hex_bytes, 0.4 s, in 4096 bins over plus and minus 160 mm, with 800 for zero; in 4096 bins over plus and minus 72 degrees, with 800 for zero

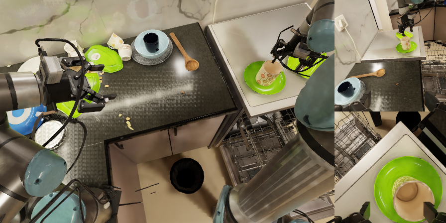R 439 652 489, 0 100 0, -87 0 50, 86. L -188 434 293, 66 59 46, 41 24 -88, 88. Camera 771, -6 91 41, 100 6 0

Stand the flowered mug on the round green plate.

7FE7FB6CA7FD7FD800006800800800800800800002
